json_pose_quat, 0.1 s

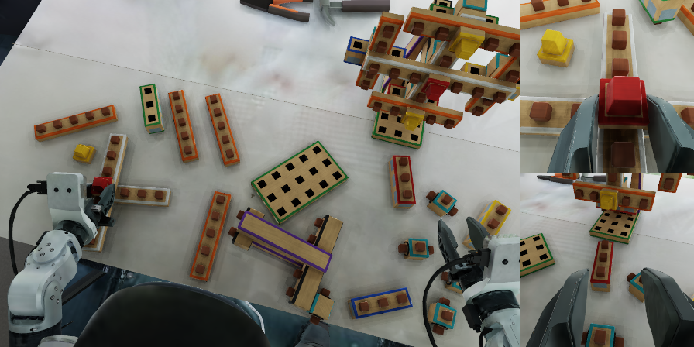R 296 -279 142, 90 29 -32, 30 -95 -1, 39. L 250 297 48, 84 13 -52, 17 -98 3, 31. Camera 90 -33 687, 37 9 -92, 24 -97 0
{"right": {"position": [0.296, -0.279, 0.142], "rotation": [0.093, -0.803, -0.122, -0.577], "gripper": 0.039}, "left": {"position": [0.250, 0.297, 0.048], "rotation": [0.030, -0.868, -0.082, -0.489], "gripper": 0.031}}

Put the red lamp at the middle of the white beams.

{"right": {"rotation": [0.092, -0.802, -0.122, -0.577]}, "left": {"position": [0.244, 0.296, 0.030], "rotation": [0.026, -0.882, -0.089, -0.461], "gripper": 0.000}}
